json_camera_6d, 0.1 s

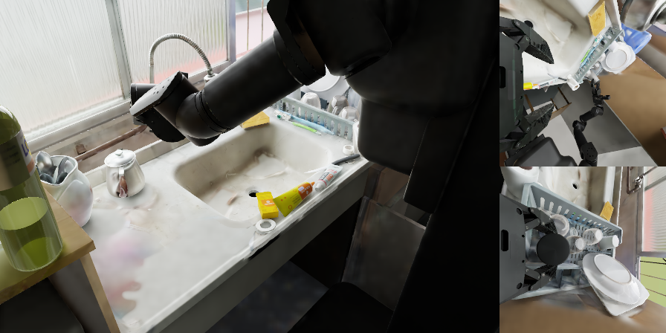R 423 -256 1363, -50 43 75, 59 -47 66, 66. L -1 -134 1089, 92 -1 39, 37 -29 -88, 95. Camera 817, 0 -81 -58
{"right": {"position": [0.423, -0.256, 1.363], "rotation": [-0.636, -0.771, 0.017, 0.589, -0.471, 0.656], "gripper": 0.066}, "left": {"position": [-0.001, -0.134, 1.089], "rotation": [-0.119, -0.957, 0.266, 0.369, -0.291, -0.883], "gripper": 0.095}}

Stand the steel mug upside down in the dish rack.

{"right": {"position": [0.425, -0.254, 1.364], "rotation": [-0.639, -0.769, 0.024, 0.592, -0.471, 0.654], "gripper": 0.025}, "left": {"position": [-0.001, -0.134, 1.089], "rotation": [-0.119, -0.957, 0.266, 0.368, -0.291, -0.883], "gripper": 0.094}}
